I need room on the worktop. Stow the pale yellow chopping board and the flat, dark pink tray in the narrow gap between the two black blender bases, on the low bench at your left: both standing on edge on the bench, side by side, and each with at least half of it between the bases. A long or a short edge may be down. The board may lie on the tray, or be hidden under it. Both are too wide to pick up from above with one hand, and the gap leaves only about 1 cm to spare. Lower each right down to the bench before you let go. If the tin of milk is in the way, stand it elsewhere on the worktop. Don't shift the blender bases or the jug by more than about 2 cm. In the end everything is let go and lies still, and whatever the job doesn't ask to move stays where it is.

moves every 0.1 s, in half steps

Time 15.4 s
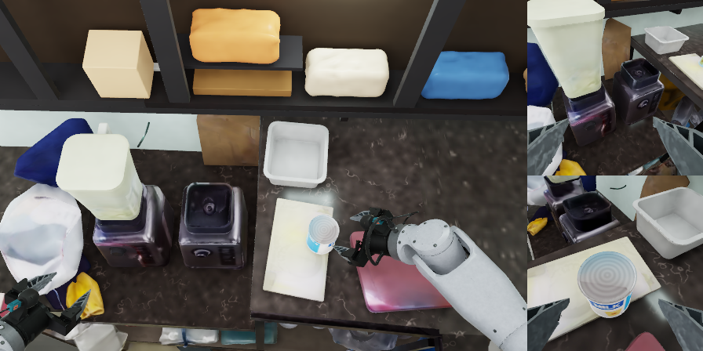C563 R548769348441570540556500583082e619701256 L405747313536557574590499457083e405705191

R493500482
R497500492
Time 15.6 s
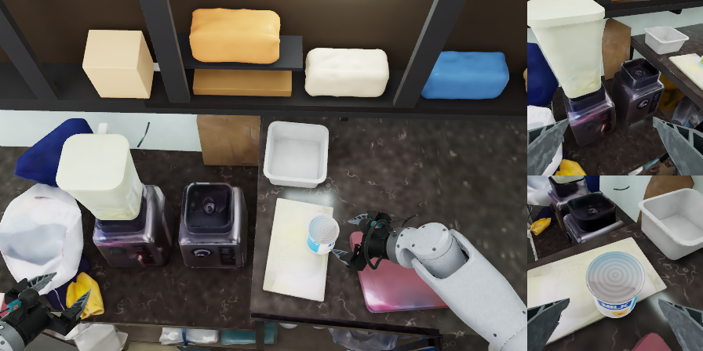C563 R547769347441570540556500583082e619702255 L405747313536557574590499457083e405705191

hold
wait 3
R492512505
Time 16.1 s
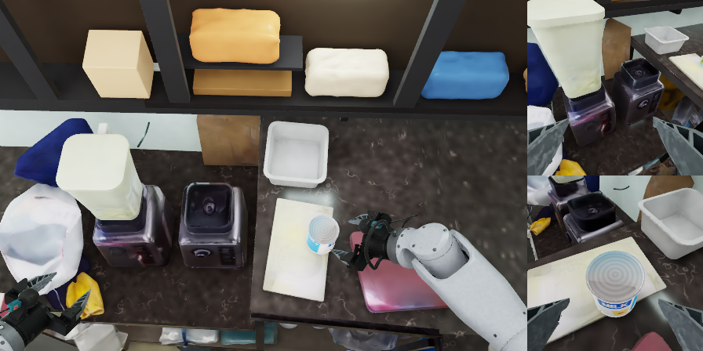C563 R547769347441570540556500583082e619701255 L405747313536557574590499457083e405705191

R485522509
R469540516
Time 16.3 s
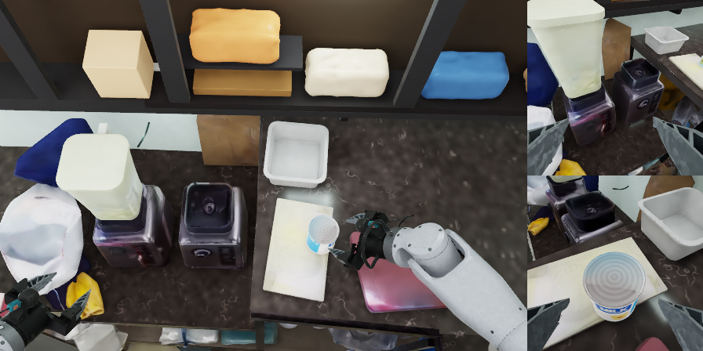C563 R545771349441570541556500583082e618701258 L405747313536557574590499457083e405705191

R462550523
R456556523
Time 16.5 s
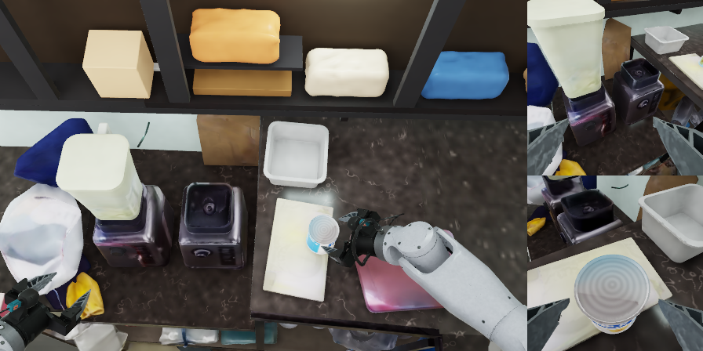C563 R541776351441570541556499583082e617701264 L405747313536557574590499457083e405705191

R456556523
R463548517
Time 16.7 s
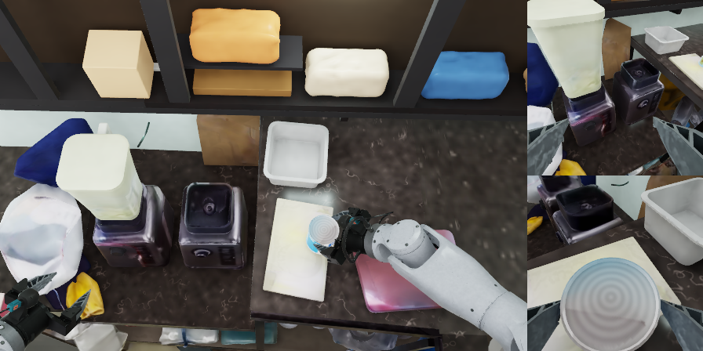C563 R538781354441570540556500583082e615701270 L405747313536557574590499457083e405705191

R471538512
R484520507500498498460
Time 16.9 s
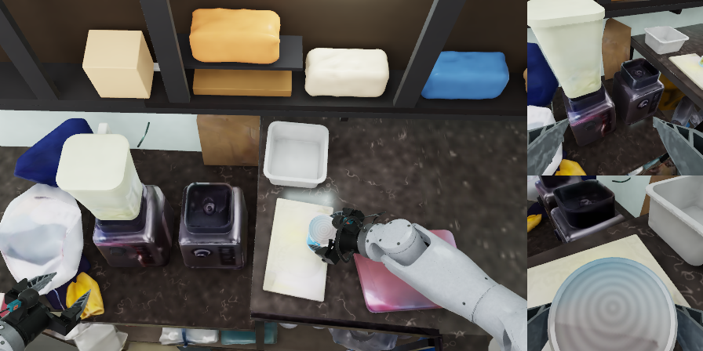C563 R535784355441570540556500583077e613701273 L405747313536557574590499457083e405705191

R492506503500498500460
R498500500500500500460
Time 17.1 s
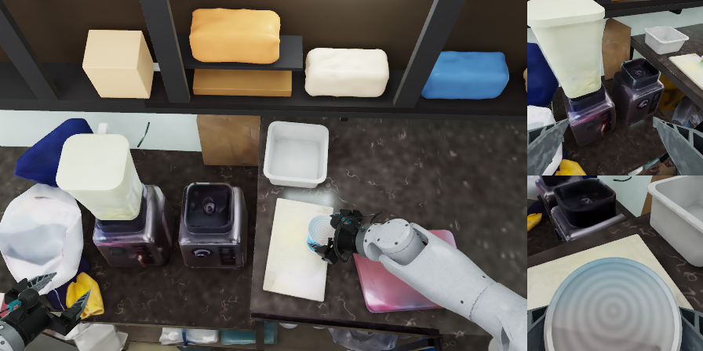C563 R535784355441571539555500583073e613701274 L405747313536557574590499457083e405705191

R498500500500500500460
R498500500500500500460
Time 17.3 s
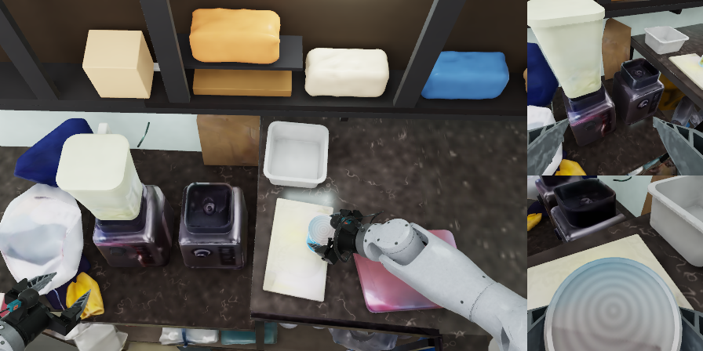C563 R535784355441571539555500583073e613701274 L405747313536557574590499457083e405705191

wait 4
R500486502
R502472502
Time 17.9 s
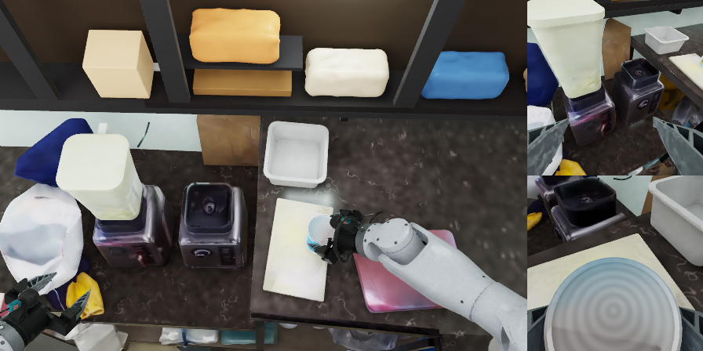C563 R535784354442571539555500583073e613701274 L405747313536557574590499457083e405705191

R518466523502504502490
R533464544504508502490
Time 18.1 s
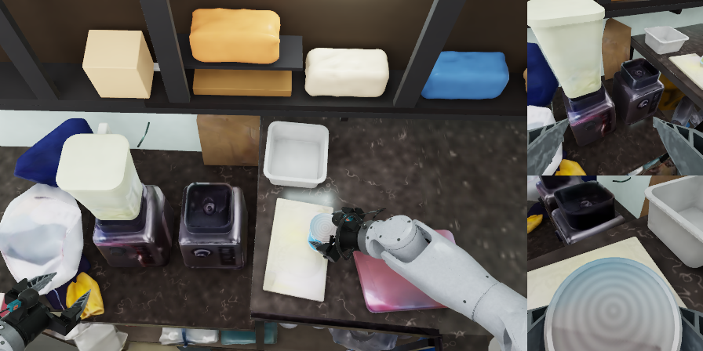C563 R537781356442571539557500582073e613700273 L405747313536557574590499457083e405705191

R561478570502514500490
R572486583502516500490
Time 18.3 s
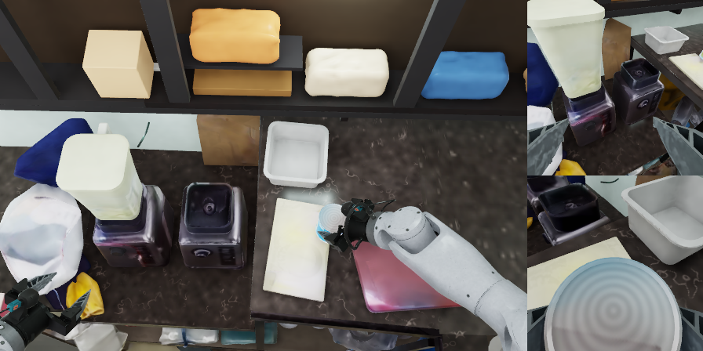C563 R543780363444571542561501579073e613700274 L405747313536557574590499457083e405705191

R579492590504516500490
R577494587502516502490
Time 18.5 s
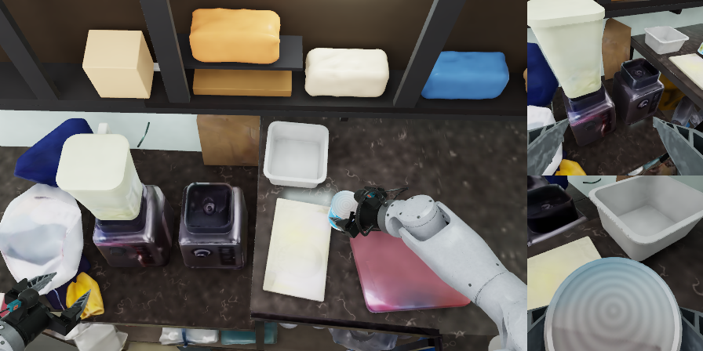C563 R551780371446571546565500576073e611700277 L405747313536557574590499457083e405705191

R575498585502516500490
R568498581502514500490
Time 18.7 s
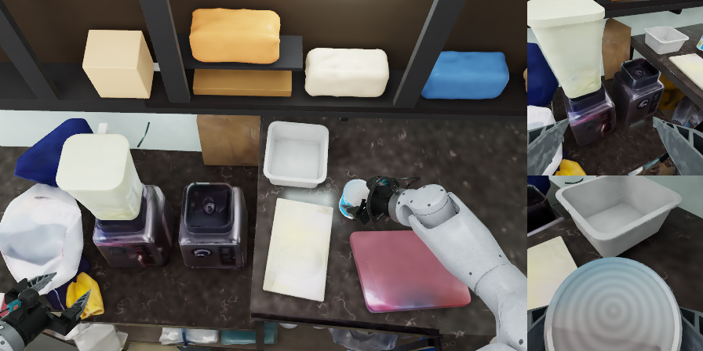C563 R559780379449571548569500572073e610701280 L405747313536557574590499457083e405705191

R544516555502508502490
R527532536502506500490
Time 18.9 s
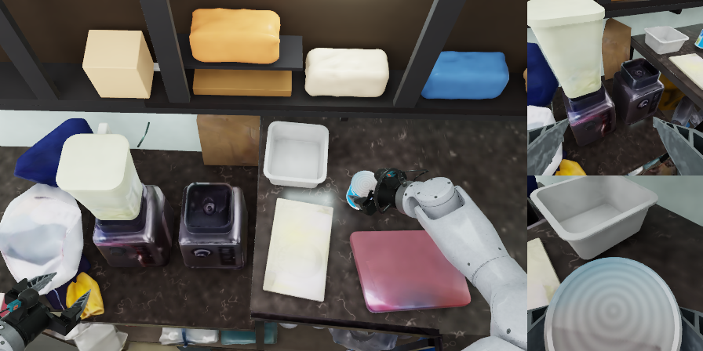C563 R563782384451571551571500570073e608702283 L405747313536557574590499457083e405705191

R507536512
R498524506
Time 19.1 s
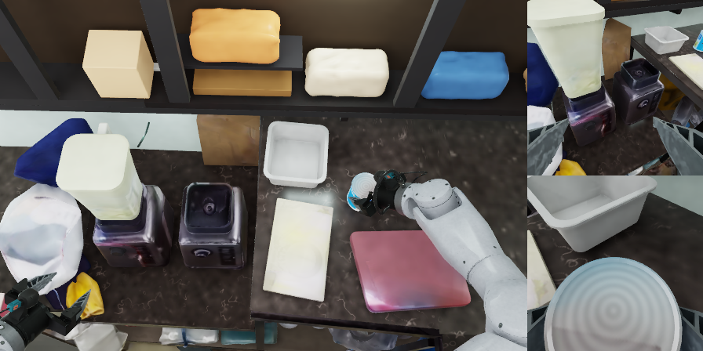C563 R564786385451571550572500570073e607704285 L405747313536557574590499457083e405705191

R498508504
R500498504
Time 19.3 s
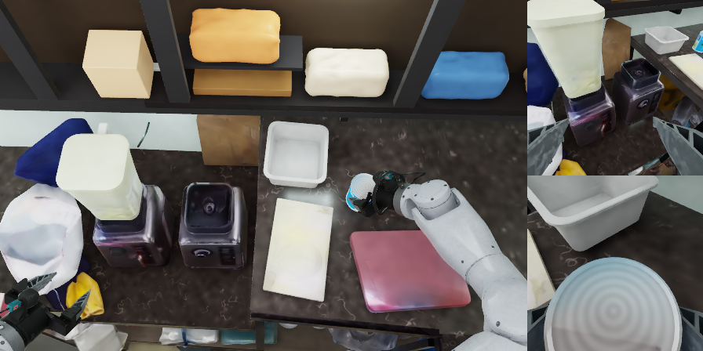C563 R564787385451571551572500570073e606704285 L405747313536557574590499457083e405705191

R500496502
R500496502
R500496502
R500496502
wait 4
